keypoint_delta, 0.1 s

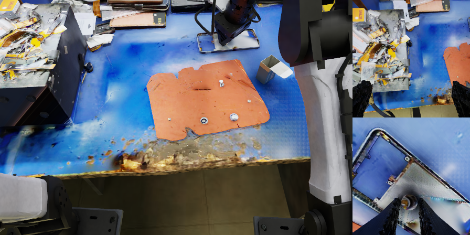R 120 527 585, -14 98 16, 74 0 67, 26. L -256 227 373, 4 87 49, 100 -1 -5, 94. Camera 545, -3 85 53, 100 3 0

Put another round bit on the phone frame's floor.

R502494501493500496503501505 L500500500
